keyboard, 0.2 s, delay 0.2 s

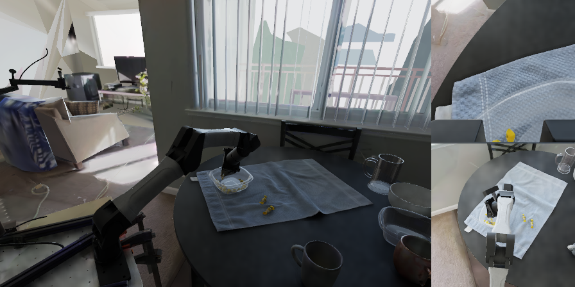R 36 536 873, -34 70 62, 93 35 11, 12. Camera 587, 0 40 92, 100 0 0

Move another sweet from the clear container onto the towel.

> d18 r15 s11 e4 l3 x4
